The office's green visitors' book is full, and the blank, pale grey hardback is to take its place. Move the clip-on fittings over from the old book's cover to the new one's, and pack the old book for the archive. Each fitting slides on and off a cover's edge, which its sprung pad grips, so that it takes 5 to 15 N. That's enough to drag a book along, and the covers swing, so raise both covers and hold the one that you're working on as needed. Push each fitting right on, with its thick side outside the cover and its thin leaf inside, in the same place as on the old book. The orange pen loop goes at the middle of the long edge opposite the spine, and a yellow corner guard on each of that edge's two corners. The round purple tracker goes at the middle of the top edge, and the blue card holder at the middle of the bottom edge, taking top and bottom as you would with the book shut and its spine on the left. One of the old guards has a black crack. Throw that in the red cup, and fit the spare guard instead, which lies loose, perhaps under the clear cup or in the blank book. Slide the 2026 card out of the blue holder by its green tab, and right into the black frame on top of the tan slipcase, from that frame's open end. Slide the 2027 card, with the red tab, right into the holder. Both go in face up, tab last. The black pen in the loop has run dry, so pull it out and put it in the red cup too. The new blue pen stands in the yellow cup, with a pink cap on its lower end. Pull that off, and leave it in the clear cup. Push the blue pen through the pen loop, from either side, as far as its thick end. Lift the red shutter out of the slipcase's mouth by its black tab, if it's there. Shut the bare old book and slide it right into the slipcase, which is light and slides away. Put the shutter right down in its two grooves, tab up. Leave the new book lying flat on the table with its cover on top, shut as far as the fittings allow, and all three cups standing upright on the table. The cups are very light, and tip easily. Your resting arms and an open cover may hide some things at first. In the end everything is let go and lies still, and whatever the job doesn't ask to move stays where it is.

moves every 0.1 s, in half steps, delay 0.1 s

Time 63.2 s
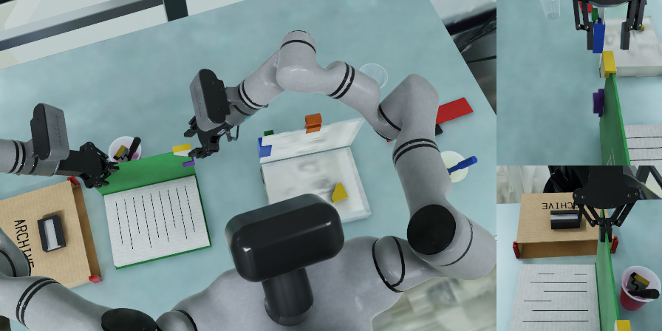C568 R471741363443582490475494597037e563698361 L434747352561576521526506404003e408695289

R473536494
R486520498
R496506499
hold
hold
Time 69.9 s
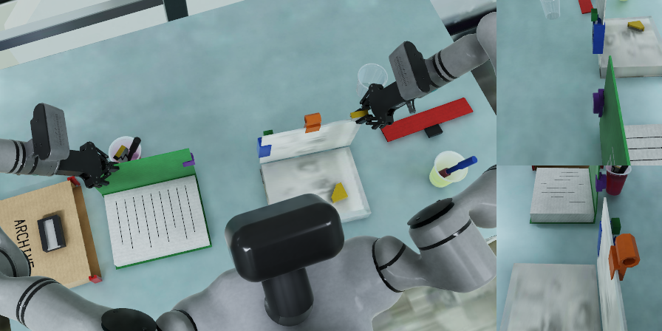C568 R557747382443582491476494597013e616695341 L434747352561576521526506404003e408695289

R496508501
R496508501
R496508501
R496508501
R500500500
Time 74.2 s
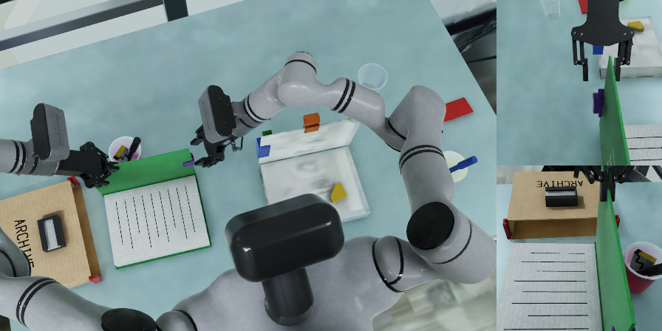C568 R473757365442581490475494597042e569704359 L434747352561576521526506404003e408695289

hold
R484518497499498502500
R470536495
R471540493
R471532493
R482518497
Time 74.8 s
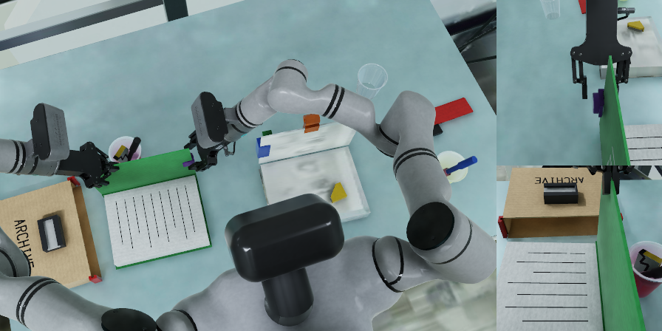C568 R469763364442581490474494596042e566707357 L434747352561576521526506404003e408695289

R493504496
hold
hold
R498500499499500502460
R498500499499500502460
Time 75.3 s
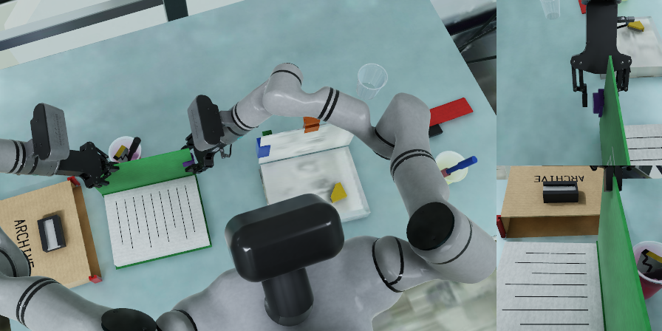C568 R467764364442581490474494596035e564707357 L434747352561576521526506404003e408695289

R499500498498500499472
R500500500498500499480
R500500500500500500480
R500500500500500500480
hold
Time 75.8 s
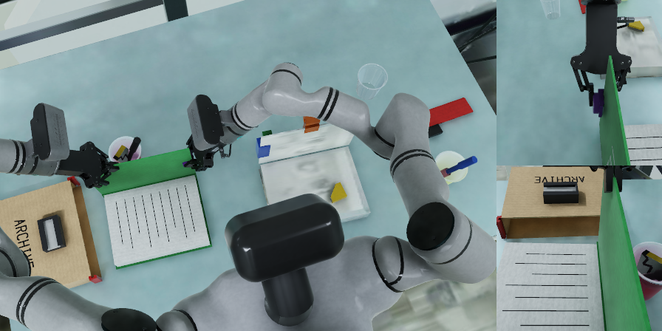C568 R467765364442581489474494596022e565707357 L434747352561576521526506404003e408695289

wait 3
R508500502
R518500503
R524500505
R525502508
R527504508
R531504509
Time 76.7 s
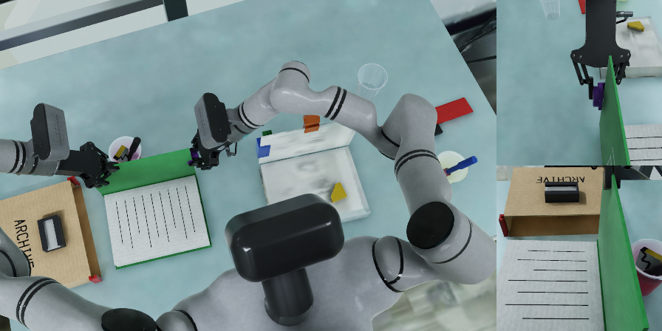C568 R471764365441580489474494596022e568708357 L434747352561576521526506404003e408695289

R525502508
R520498504
R510498501
hold
hold
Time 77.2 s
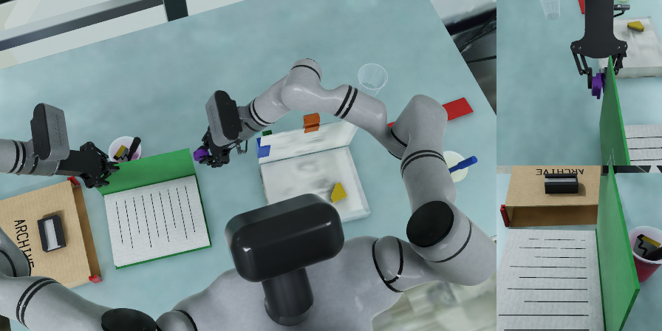C568 R475764366442581489474494596022e571708357 L434747352561576521526506404003e408695289

hold
R494488519 L500500500500500500526
R486476540 L500500500500500500526
R487458571 L504496501501500498520
R492448588 L504496501501500498505
R543460578 L487478494
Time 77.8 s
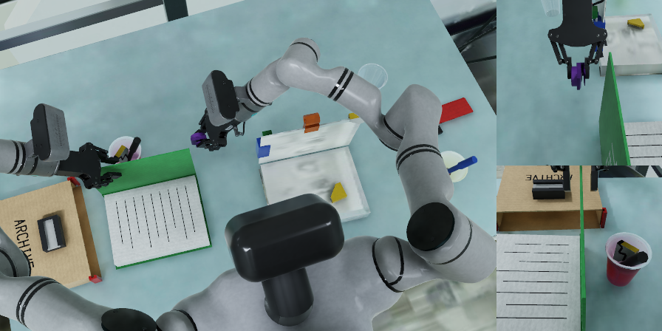C568 R474759377442581489473494596022e569703359 L434748352561577521526506404027e408694289

R593476553 L472458489
R627496543 L516448503
R629500535 L568448518
R631504531498504499490 L608464524504506499500
R631502531 L623478529
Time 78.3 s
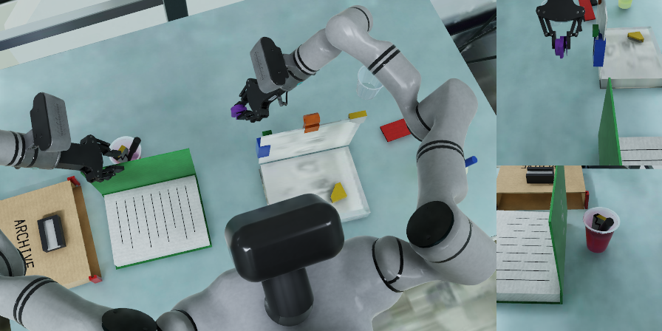C568 R498754389441580489473494596022e581698360 L440738353560577521527505404028e408693290

R631502529 L633484530
R631502531 L635484530
R629502531 L633490530
R629502529501506498490 L635494530502506499500
R630502527 L635500530
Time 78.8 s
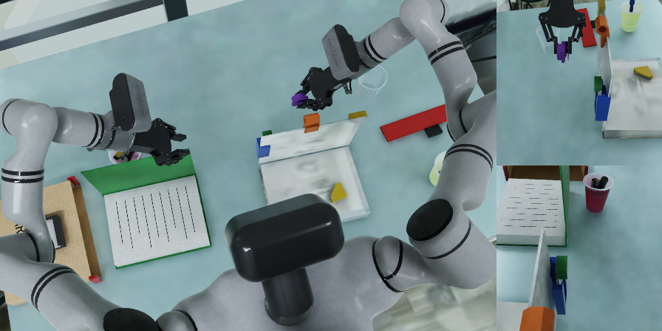C568 R531754396441580489474493596022e597695356 L472736361560577521527505404028e416699299

R630502525 L635502530
R614514497 L632508527
R597526469 L630510527
R571540446 L613508522
R544542438 L595506518
